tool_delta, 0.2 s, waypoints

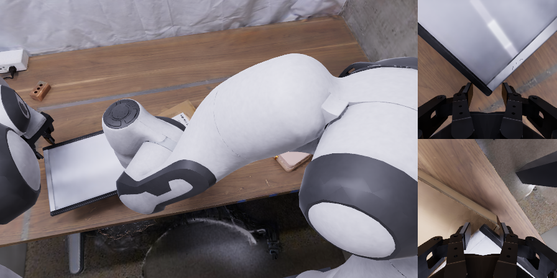R -165 784 316, -2 100 1, -43 0 -90, 42. L -479 782 415, 2 100 0, -43 1 -90, 42. Camera 897, 0 87 49, 100 0 0

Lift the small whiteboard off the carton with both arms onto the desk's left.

R463529493499497502501 L492515501499505503499
